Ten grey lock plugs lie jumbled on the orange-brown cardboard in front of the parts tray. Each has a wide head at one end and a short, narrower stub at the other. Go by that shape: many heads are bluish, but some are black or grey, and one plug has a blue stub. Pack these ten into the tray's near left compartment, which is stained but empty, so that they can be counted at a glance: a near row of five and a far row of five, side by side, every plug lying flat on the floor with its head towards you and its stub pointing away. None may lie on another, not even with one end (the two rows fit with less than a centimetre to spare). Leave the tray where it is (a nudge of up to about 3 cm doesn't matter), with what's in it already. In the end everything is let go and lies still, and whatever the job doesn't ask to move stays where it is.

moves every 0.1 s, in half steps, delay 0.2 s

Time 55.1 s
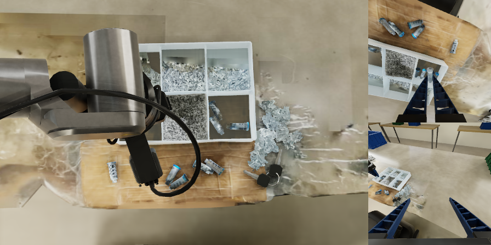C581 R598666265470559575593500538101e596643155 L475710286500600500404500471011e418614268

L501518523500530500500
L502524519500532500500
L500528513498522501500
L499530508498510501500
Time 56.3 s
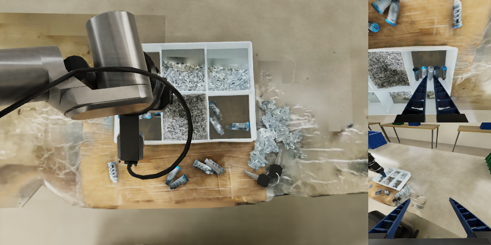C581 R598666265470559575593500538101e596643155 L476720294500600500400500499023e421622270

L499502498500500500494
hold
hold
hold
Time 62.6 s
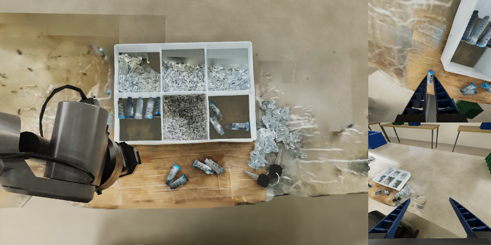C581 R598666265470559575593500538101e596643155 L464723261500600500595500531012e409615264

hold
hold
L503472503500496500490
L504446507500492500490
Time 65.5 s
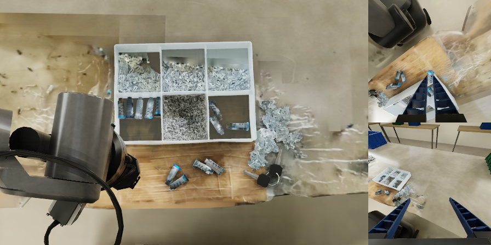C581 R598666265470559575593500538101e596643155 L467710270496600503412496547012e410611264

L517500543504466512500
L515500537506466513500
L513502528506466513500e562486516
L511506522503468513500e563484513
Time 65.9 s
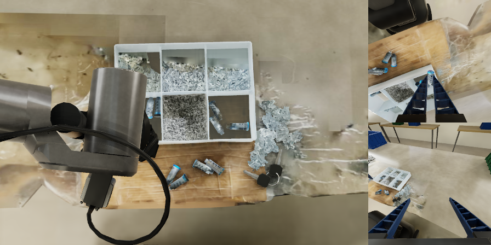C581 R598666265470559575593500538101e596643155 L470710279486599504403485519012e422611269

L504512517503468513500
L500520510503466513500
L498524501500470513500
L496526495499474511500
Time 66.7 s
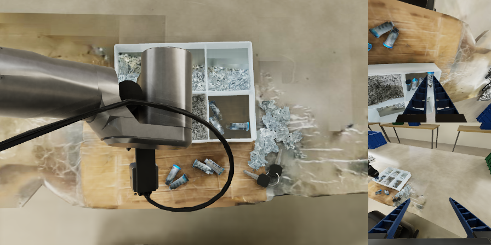C581 R598666265470559575593500538101e596643155 L470716281473596499405473485012e436614272

L500522497
L500520497
L499512498498500501514
L499506498
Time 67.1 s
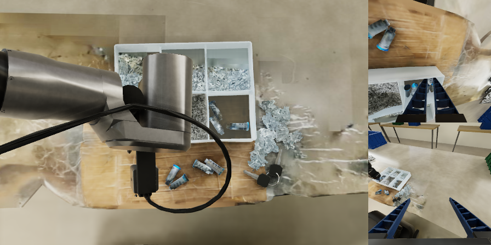C581 R598666265470559575593500538101e596643155 L470720281473596499405473486012e437616272

L499504498500502500496
L497504497500502500490
L497502497498500501494
L502502499
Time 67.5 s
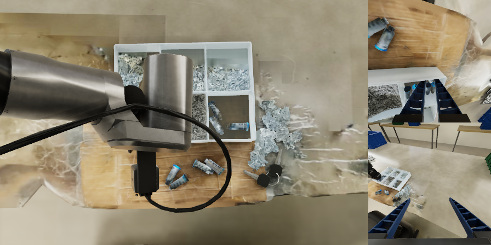C581 R598666265470559575593500538101e596643155 L470721281472596499405472486014e438617273

hold
hold
L503478500501502494500
L505458503501500489500
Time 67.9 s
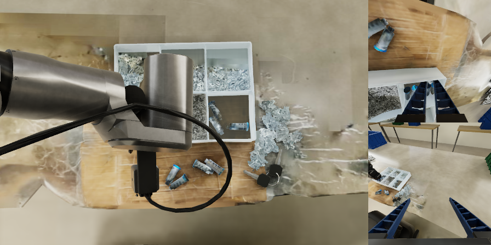C581 R598666265470559575593500538101e596643155 L470721281472596499405472486014e436616272

L510454510501498479500
L514462511502500470500
L513466510502500467500
L513468510502498467500
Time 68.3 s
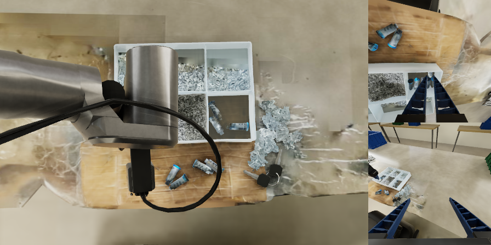C581 R598666265470559575593500538101e596643155 L472713282489599499402489486014e427611270

L508480506500498482500
L503492503
hold
hold
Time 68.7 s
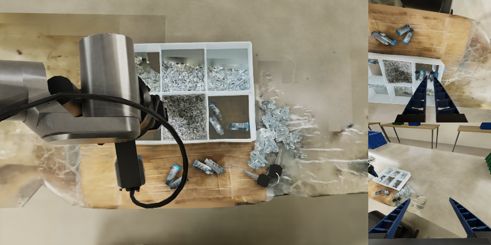C581 R598666265470559575593500538101e596643155 L474710283500600500401500485014e418610267

hold
L500500500500548500500
L500500500500596500500
L524500485500576500507
L550498470500544500507
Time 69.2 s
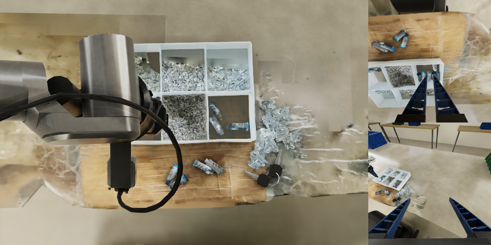C581 R598666265470559575593500538101e596643155 L474710283500600500402500522014e419610268

L541498474500524500505
L539498478502524499500
L551500471502534499500
L541498474500524500500
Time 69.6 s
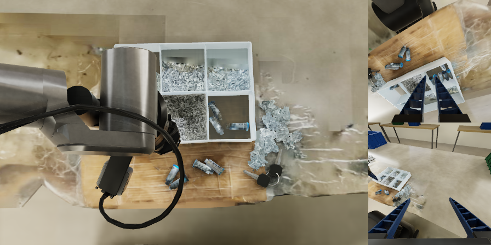C581 R598666265470559575593500538101e596643155 L482710278500600500410500544021e424611269

L538500480500524500500
L545500476501534502500
L545502473502540499500
L536506481502540499500
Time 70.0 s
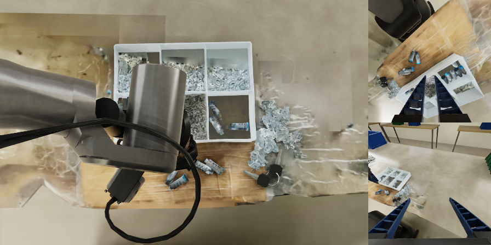C581 R598666265470559575593500538101e596643155 L491710272500600500422500563021e431611271

L529510484500538500500
L527512486500538500500
L522512489500538500500
L520514489500538500500
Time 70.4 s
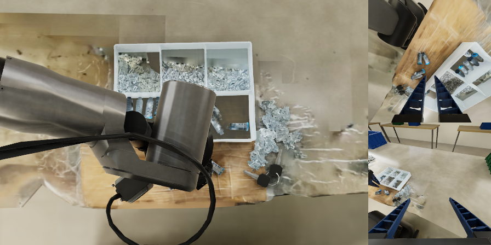C581 R598666265470559575593500538101e596643155 L498712268500600500444500583021e437613272

L515512493502538499500
L512510496500538500500
L507510496500538500500
L507510496500538500500
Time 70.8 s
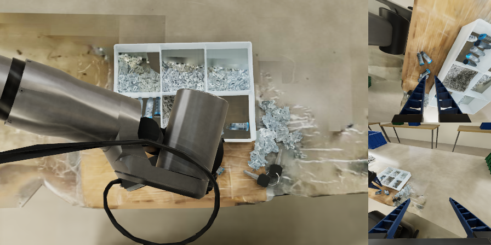C581 R598666265470559575593500538101e596643155 L501714267500600500470500596021e441615272

L506510495500538500500
L507510496500538500500
L506510498500536500500
L506510498500534500500
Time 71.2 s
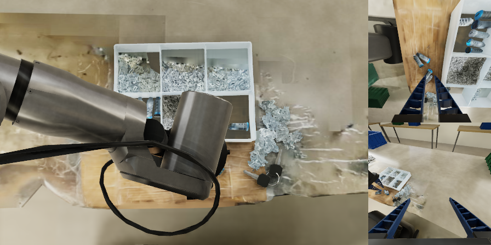C581 R598666265470559575593500538101e596643155 L503716265500600500499500600021e442616273

L504506499500522500500
L504506499500522500500
L504508499500530500500
L503508497500522500500
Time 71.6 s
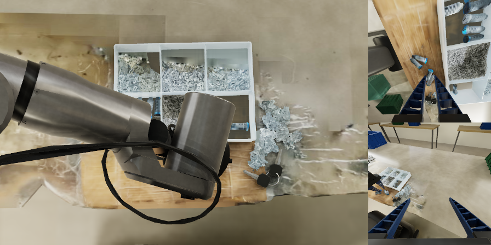C581 R598666265470559575593500538101e596643155 L504717265500600500523500597021e443618273

L500504500500508500500
hold
hold
hold
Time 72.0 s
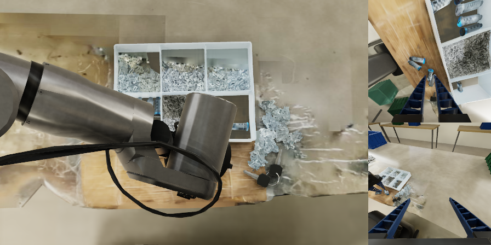C581 R598666265470559575593500538101e596643155 L504718265500600500530500595021e444618273

L500510503
L500518503
L500520500
L500518500
L500514500
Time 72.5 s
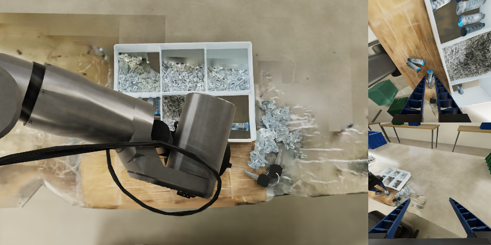C581 R598666265470559575593500538101e596643155 L504720265500600500530500595021e444620273

L499514498
L500508500501500502487
L500504500501500502487
L500500500500500500493
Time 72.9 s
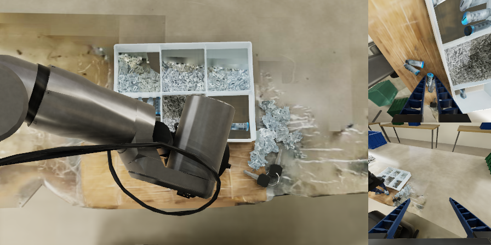C581 R598666265470559575593500538101e596643155 L504723265500600500530500595015e444621273

L500500500500500500495
L500500500500500500495
L498500501500500500495
L498472501500496500490
L497446503500492500490
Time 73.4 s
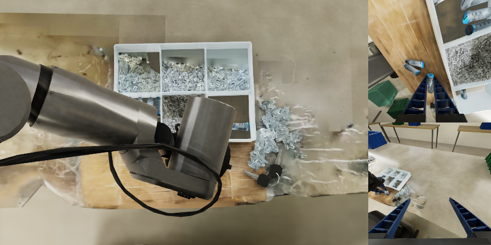C581 R598666265470559575593500538101e596643155 L504723265500600500530500595013e444620273

L498430507502482499490
L494432508502474499490
L497460505502484499490
L500486503
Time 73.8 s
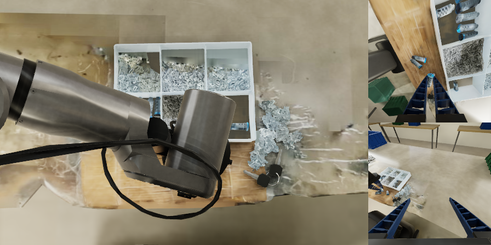C581 R598666265470559575593500538101e596643155 L503711266500600500518500598013e442615272

hold
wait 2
L500498500500454500490
L500498500500406500490
L502500499500392500490
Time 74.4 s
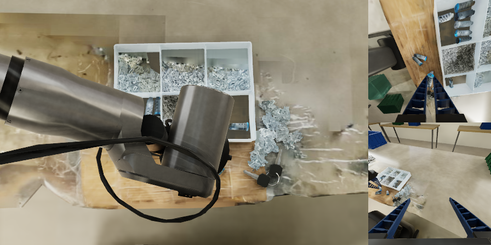C581 R598666265470559575593500538101e596643155 L503710266500600501501499600013e441612272

L502502496500392500490
L500500497500394500490
L500500497500394500490
L473502511501426502490
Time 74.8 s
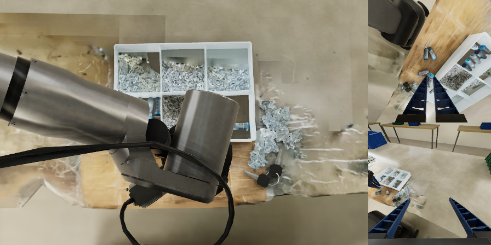C581 R598666265470559575593500538101e596643155 L502709266500600501427499568013e442611272

L447502527501460504490
L434500536502468506490
L434500533502468506490
L433502532502468506490
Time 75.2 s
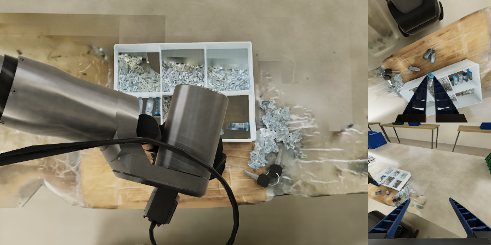C581 R598666265470559575593500538101e596643155 L494709271497600502405497532013e438609271

L433502532504466507490
L442502527504466507490
L452504524501468507490e472508497
L463510518501468507490e484514500
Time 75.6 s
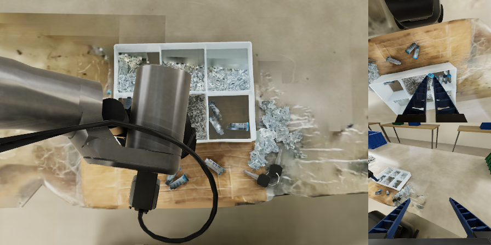C581 R598666265470559575593500538101e596643155 L481709277492600503401492508013e431609270

L475514513499466506490
L487522506499470506490
L495530497499472506490
L498532491500484503490
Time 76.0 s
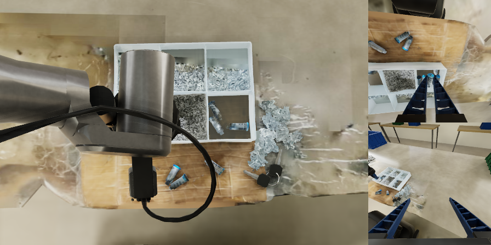C581 R598666265470559575593500538101e596643155 L476712280488599500402488485013e429611270

L499530493
L499528496
L500528497
L499524498
